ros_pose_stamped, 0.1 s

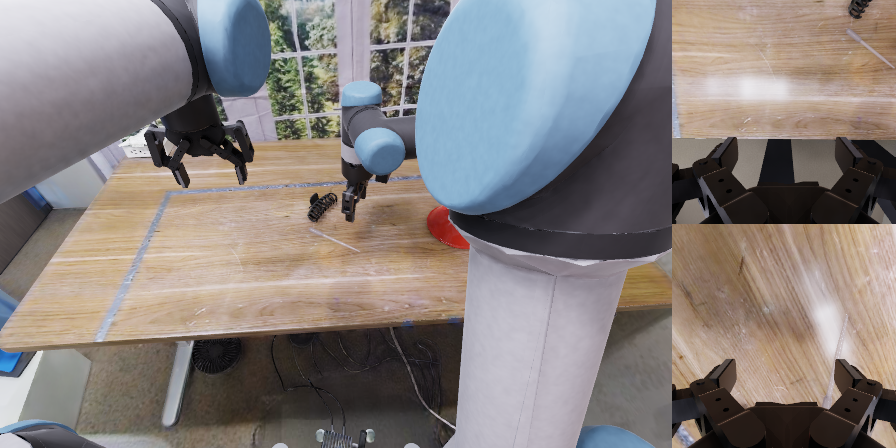R 577 -47 77, 0 0 -100, -90 44 0, 85. L 428 216 299, 0 0 -100, 0 -100 0, 85. Camera 0 46 623, 69 -5 -72, -8 -100 -1
right_pose: {position: {x: 0.5774, y: -0.0473, z: 0.0768}, orientation: {x: 0.531, y: -0.847, z: -0.001, w: 0.002}}
right_gripper: {position: 0.0847}
left_pose: {position: {x: 0.4284, y: 0.2165, z: 0.2987}, orientation: {x: 1.000, y: 0.000, z: 0.000, w: 0.000}}
left_gripper: {position: 0.0847}

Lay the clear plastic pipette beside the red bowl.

right_pose: {position: {x: 0.5608, y: 0.0350, z: 0.0617}, orientation: {x: 0.475, y: -0.880, z: 0.001, w: -0.001}}
right_gripper: {position: 0.0846}
left_gripper: {position: 0.0848}
